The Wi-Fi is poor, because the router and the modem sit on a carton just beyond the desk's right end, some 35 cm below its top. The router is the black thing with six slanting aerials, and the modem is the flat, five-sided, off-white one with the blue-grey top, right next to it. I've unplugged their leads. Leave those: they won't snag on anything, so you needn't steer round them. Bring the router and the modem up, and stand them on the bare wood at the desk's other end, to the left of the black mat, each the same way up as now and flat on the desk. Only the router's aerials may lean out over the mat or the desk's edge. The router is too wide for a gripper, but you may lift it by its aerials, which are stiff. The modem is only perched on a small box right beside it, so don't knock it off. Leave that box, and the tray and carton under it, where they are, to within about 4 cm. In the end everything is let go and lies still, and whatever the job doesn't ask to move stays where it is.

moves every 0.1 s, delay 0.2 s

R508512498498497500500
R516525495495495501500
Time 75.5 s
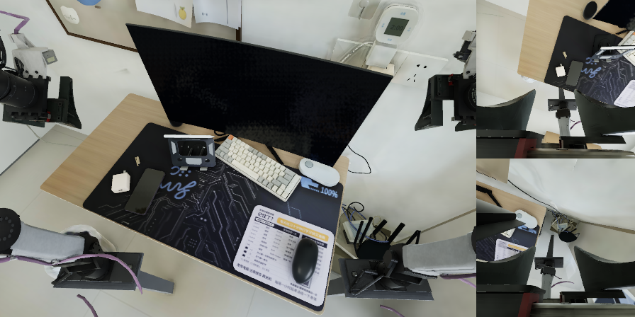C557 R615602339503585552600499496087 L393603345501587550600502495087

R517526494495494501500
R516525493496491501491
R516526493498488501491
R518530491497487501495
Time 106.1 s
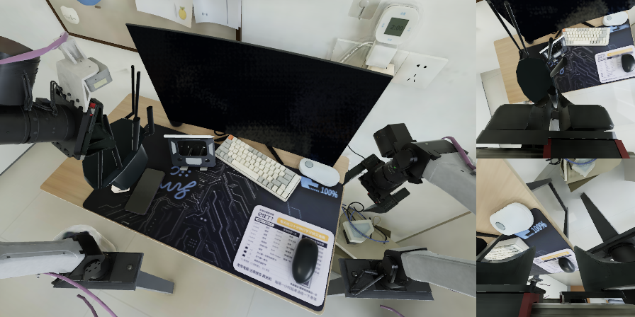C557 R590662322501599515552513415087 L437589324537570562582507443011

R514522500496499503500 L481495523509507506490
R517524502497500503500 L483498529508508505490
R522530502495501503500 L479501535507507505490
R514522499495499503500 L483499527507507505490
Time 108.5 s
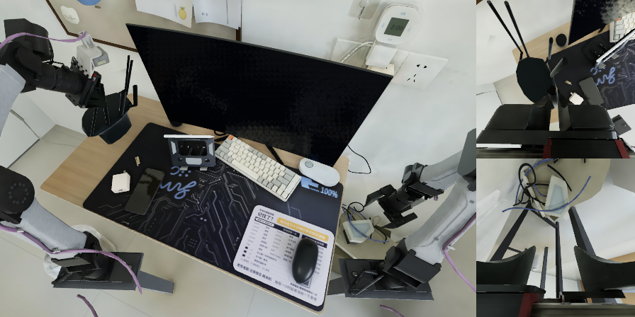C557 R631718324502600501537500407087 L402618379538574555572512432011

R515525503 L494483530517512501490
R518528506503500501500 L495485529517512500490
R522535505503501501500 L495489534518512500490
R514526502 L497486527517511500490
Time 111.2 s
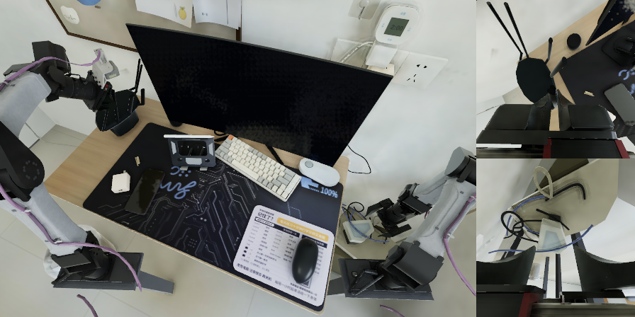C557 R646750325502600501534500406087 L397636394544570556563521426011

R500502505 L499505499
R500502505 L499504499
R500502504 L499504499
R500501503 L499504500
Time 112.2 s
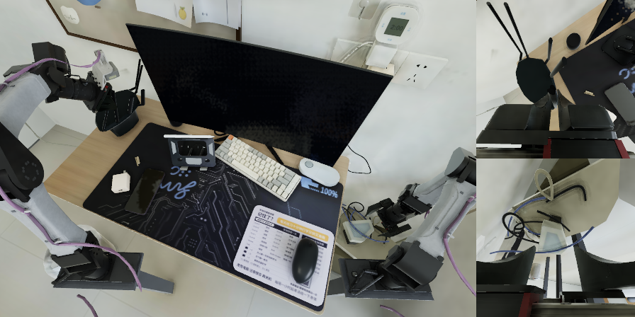C557 R646751326502600502534501406087 L397636394544570557563521425011

L499504500
L499505500
L500505500
L500504500
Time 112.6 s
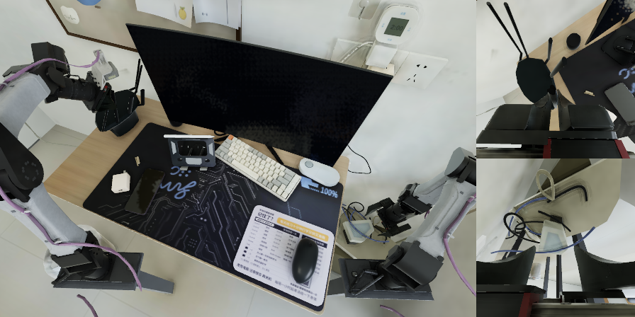C557 R646751326501600502534502406087 L397636394544570557563520425011

L500505500
L500505500
L500504500499500500540
L500504500499500500540
L500503500499500500540
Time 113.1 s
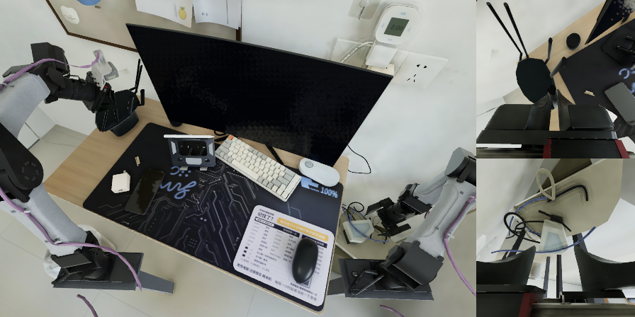C557 R646751326501600503534502406087 L397636394545570556563521425034

L500501499499500500521
L500501499499499499515
L500501499499499499505
hold
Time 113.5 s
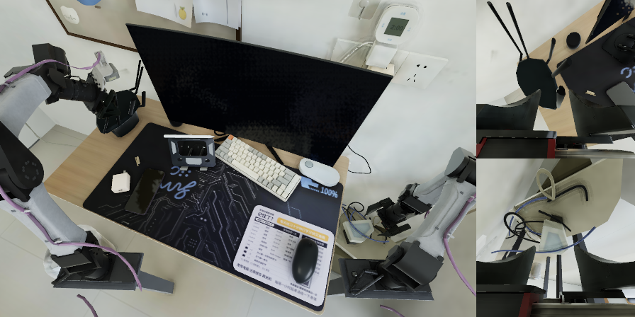C557 R646751326501600503534502406087 L397636394545570556562522424068

hold
hold
R501509502
R502517504
R500525504499499500500 L497494494
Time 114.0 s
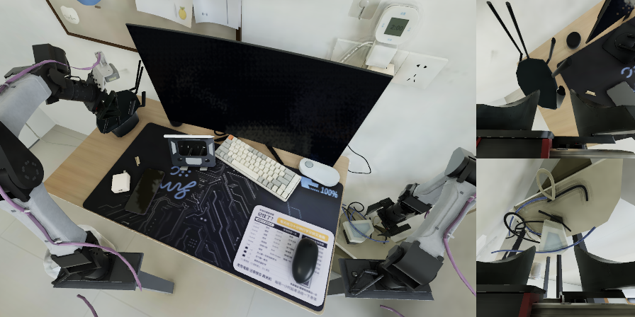C557 R646751327501600503534502406087 L397637394544570556562522424068

R498529503 L493488489
R497526502 L488478482
R496522501 L485467479
R495514501500499500500 L484455477506502500500
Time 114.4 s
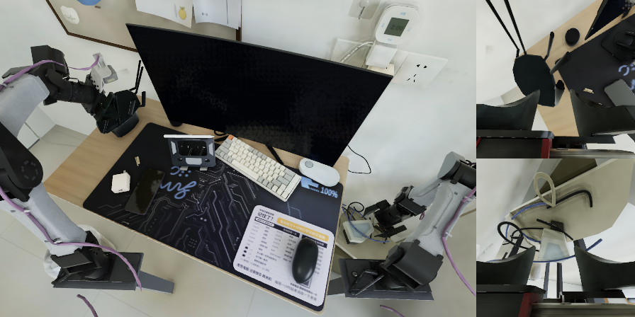C557 R646762327500600502534501406087 L393639389544573552564514425068

R494509501 L485444476510503501500
R494505502 L489443483512503502500
R495502503 L489446481513504502500
R496501503 L489450477511504502500
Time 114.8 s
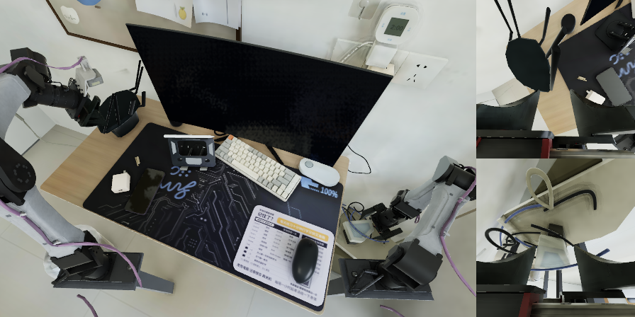C557 R645765326500600502534501406087 L387632380544574551565513425068

R496500503 L491458482510504501500
R496500503501498499460 L497463494511504502500
R496500503501498499460 L504470501510504502500
R495500501500498500460 L506474501508503501500
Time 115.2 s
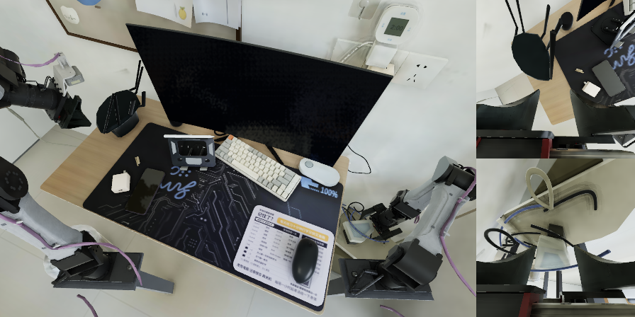C557 R646765327500600503534503406070 L383627375544573552565514426068

R495500500499499500460 L506474501508503501500
R495500500499499500460 L506475501508503501500
R495500500499499500460 L506475500508503501500
R494489500 L505475500507502501500
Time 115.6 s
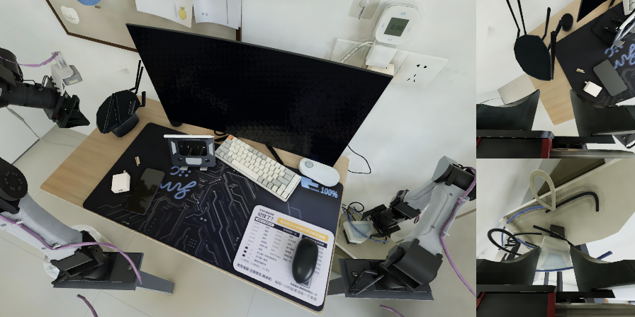C557 R646765327500600503534503406067 L383627375544573552564515425068

R494478500 L505475500507502501500
R493464499 L505475500507502501500
R498451504 L505475501507502501500
R506452511503499496490 L505474501507502501500
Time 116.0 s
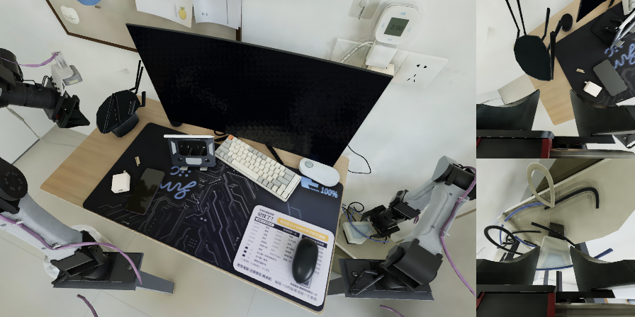C557 R642763323498600500535501406067 L383627375544573552564515425068

R510450516505499495490 L505474501508502501500
R506449511504499496490 L505475501508502501500
R501447505502499497490 L505476501507502501500
R499447504 L505476501507502501500
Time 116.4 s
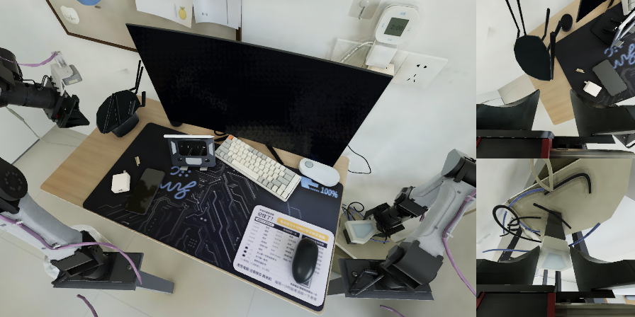C557 R642750323499600502535502406067 L383626375544573552564515425068

R500447505502500497490 L505476501507502501500
R501449505503500497490 L505476501507502501500
R502461506503500497490 L505476501507502501500
R501467505503500497490 L505476501507502501500
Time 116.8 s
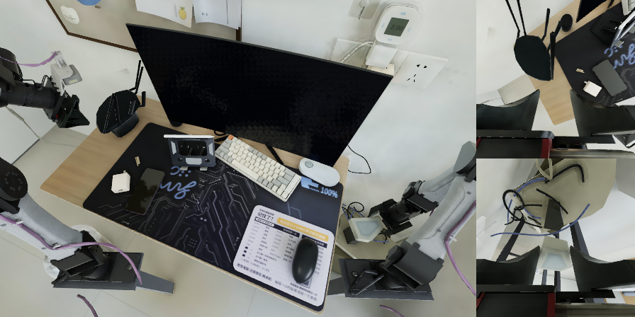C557 R640736322498600501535501406067 L383626375544573552564515425068

R499470503 L505476501507502501500
R498470501 L505479501507502501500
R500472504502500498490 L504484500505501501500
R501475505502500497490 L503492500
